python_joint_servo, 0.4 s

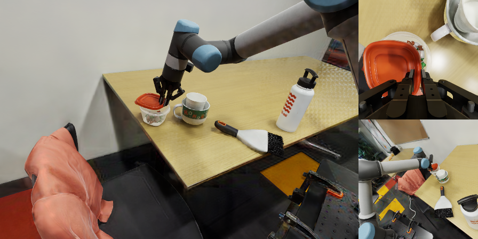R joints -196 -48 84 -134 -84 58, 755 -53 116, 17 6 -98, -94 -28 -18, 11. Camera 254 526 530, 49 -68 -54, -75 -64 13
arm.servo_j([-3.426, -0.833, 1.458, -2.346, -1.465, 1.005])
arm.gripper.move(0.011)

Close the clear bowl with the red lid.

arm.servo_j([-3.446, -0.832, 1.494, -2.388, -1.462, 0.986])
arm.gripper.move(0.000)
